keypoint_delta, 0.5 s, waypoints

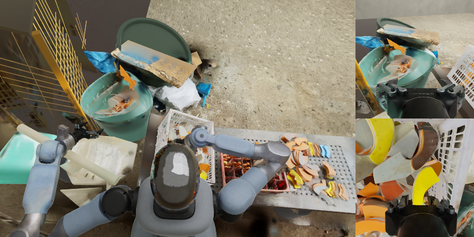R 13 1159 538, -39 88 28, -91 -42 6, 48. L -436 1015 587, 34 56 76, 92 0 -40, 103. Camera 1447, 2 85 53, 100 -2 0

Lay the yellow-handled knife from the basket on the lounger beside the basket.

R498502501461483502538518497
